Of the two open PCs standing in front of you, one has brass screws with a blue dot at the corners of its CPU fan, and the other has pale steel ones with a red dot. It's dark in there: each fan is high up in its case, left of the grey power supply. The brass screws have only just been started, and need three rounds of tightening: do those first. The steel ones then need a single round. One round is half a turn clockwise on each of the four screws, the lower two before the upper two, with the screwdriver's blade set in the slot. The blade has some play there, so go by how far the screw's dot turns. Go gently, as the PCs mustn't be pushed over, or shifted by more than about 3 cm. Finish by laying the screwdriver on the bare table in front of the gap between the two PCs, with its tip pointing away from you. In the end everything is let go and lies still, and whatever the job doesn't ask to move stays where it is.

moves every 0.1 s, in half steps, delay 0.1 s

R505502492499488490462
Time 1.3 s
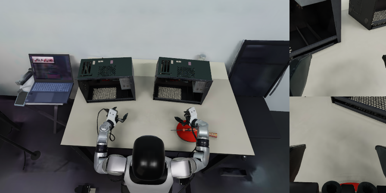C556 R559739377446547570583517553080e577720304 L468734382550524583585504448080e446733301

R511506485500478480462
R520512474499462466475
R523512466498452456494
R529516460498444448500
R531520455498440446500
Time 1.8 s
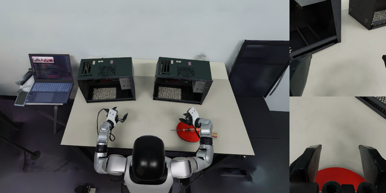C556 R563740372441560553566499575042e579714305 L468734382550524583585504448080e446733301

R533522455490438445500
R535520455483440443500
R538522453477444442500
R540524451473446440500
R539520457474454446500e500458522
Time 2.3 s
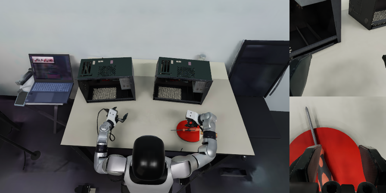C556 R570744362454587519521489597042e581706310 L468734382550524583585504448080e446733301

R535516461476460452500e501462518
R527514466479470464500
R518514474484478473500
R515506487491488483500
R510500495497496492500
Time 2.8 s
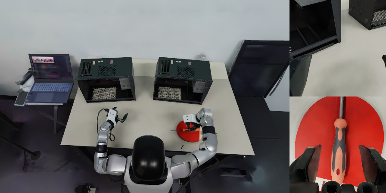C556 R575746356476597499495500600042e581701313 L468734382550524583585504448080e446733301

R506496500
R506496502
R506496502
R506498502
R504498502
R502498502
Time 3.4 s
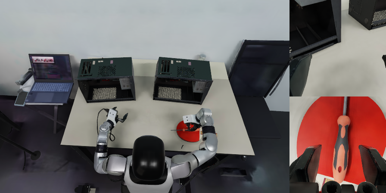C556 R575746356477597498495501600042e581701313 L468734382550524583585504448080e446733301

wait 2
R496504504500504498500
R491510507500508496500
R487524507500508496500
R482534505500504496500
R486534501e498498502
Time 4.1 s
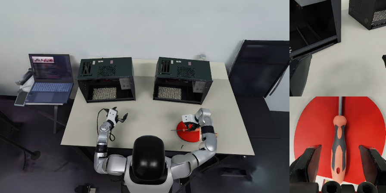C556 R574748357480598500500500600042e580701313 L468734382550524583585504448080e446733301

R490530499e500492502
R490526495
R490526495
R492520499
R492518497
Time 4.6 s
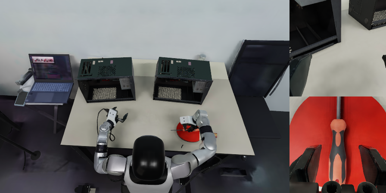C556 R573753357482598500500500600042e580701313 L468734382550524583585504448080e446733301

R494518496
R494520496
R494520496
R496514496e500494502
R498510496e500492502
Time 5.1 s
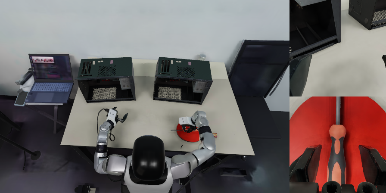C556 R573756357482598500500500600042e580702314 L468734382550524583585504448080e446733301

R496506494
R496506496
R496502498
hold
R496502500
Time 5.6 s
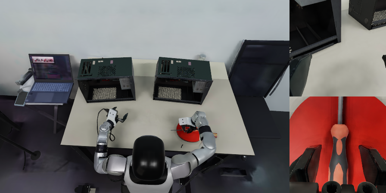C556 R572756357481598499500501600042e580701314 L468734382550524583585504448080e446733301

hold
hold
R498500500500500500460
R498500500500502500460
R498500500500502500472
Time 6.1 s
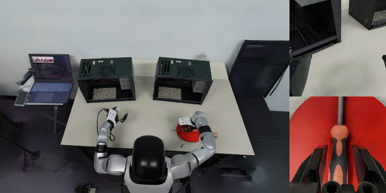C556 R572756357481598499500501600019e580701314 L468734382550524583585504448080e446733301

R502500500500502500481
R500500500500500500481
R500500500500500500481
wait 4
R500478500 L504496498509500511465
R500456500 L510490495518500523465
R486426505500500504490 L515482493533502541479
